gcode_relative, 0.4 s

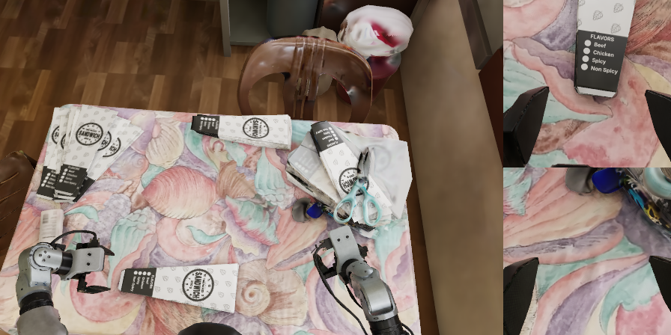R 332 -220 108, 57 25 -79, 40 -92 -1, 81. L 239 305 102, 6 -59 -80, -99 -11 1, 75. Camera 71 -39 1061, 44 3 -90, 8 -100 1

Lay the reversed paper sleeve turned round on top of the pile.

T1 G91 G1 X0.0 Y0.0 Z0.0 A0.0 B0.0 C0.0 S81.2
T2 G91 G1 X-0.7 Y-0.1 Z-0.5 A0.0 B0.0 C0.0 S76.2
